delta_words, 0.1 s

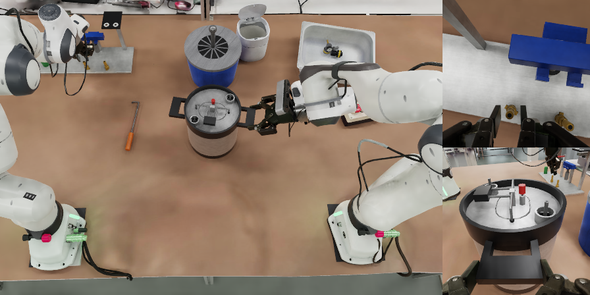R 120 1060 611, -84 53 12, 14 0 99, 77. L -554 1174 956, -6 96 27, 98 0 20, 29. Camera 1250, 2 91 42, 100 -2 0

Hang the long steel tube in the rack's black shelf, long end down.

R right 0 tipaway 0 close 40 L right 10 up 42 near 11 cw 1 close 1
